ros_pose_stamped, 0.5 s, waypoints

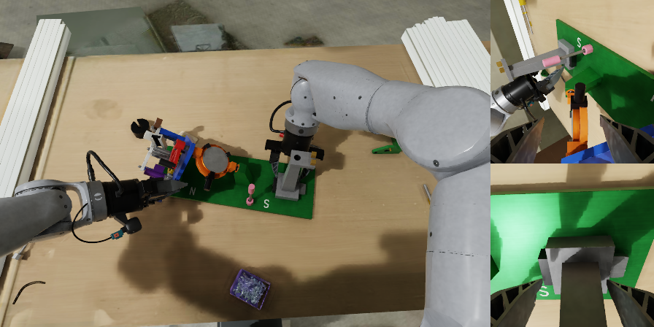R 418 -114 54, -40 10 -91, -26 -97 1, 55. L 367 149 150, 32 -84 -43, 12 49 -86, 49. Camera 101 15 757, 46 -2 -89, -5 -100 0
right_pose: {position: {x: 0.4182, y: -0.1138, z: 0.0545}, orientation: {x: -0.969, y: 0.129, z: 0.210, w: 0.025}}
right_gripper: {position: 0.0554}
left_pose: {position: {x: 0.3667, y: 0.1491, z: 0.1498}, orientation: {x: -0.031, y: 0.845, z: -0.505, w: 0.171}}
left_gripper: {position: 0.0487}

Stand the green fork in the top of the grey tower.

right_pose: {position: {x: 0.4492, y: -0.1226, z: 0.1237}, orientation: {x: -0.969, y: 0.129, z: 0.209, w: 0.025}}
right_gripper: {position: 0.0558}
left_pose: {position: {x: 0.3668, y: 0.1491, z: 0.1499}, orientation: {x: -0.031, y: 0.845, z: -0.505, w: 0.171}}
left_gripper: {position: 0.0498}
